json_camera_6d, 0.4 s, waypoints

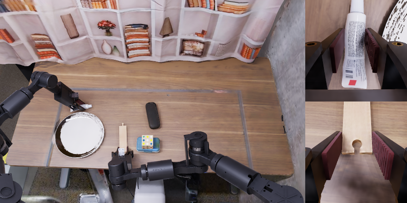R -153 250 1359, -7 -20 98, 100 -5 6, 39. L -396 27 1472, 32 37 87, 19 87 -45, 27. Camera 1340, 1 -47 -88
{"right": {"position": [-0.153, 0.250, 1.359], "rotation": [-0.042, -0.979, -0.199, 0.997, -0.055, 0.060], "gripper": 0.039}, "left": {"position": [-0.396, 0.027, 1.472], "rotation": [0.927, -0.313, -0.206, 0.195, 0.873, -0.448], "gripper": 0.027}}

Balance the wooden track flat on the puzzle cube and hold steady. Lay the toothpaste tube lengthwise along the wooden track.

{"right": {"position": [-0.151, 0.231, 1.322], "rotation": [-0.042, -0.979, -0.198, 0.997, -0.055, 0.059], "gripper": 0.032}, "left": {"position": [-0.385, 0.022, 1.438], "rotation": [0.926, -0.316, -0.208, 0.198, 0.872, -0.447], "gripper": 0.022}}
